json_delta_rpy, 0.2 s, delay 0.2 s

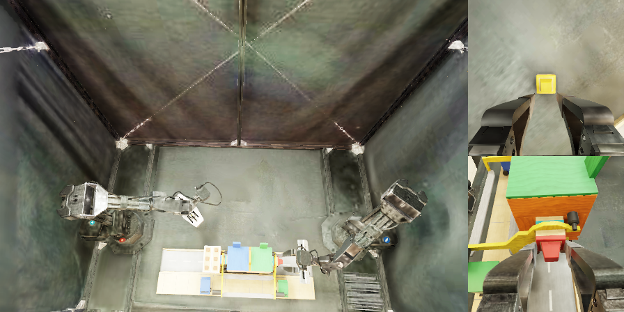R -122 -167 114, 1 87 -49, 100 -1 0, 30. L 66 192 57, 14 -14 -98, -70 -71 0, 29. Camera -224 7 1240, 44 1 -90, 3 -100 0

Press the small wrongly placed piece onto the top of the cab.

{"right": {"position": {"x": 0.4, "y": -0.4, "z": -0.4}, "grip": 0.00}, "left": {"position": {"x": 0.6, "y": 0.3, "z": -6.0}, "grip": 0.50}}
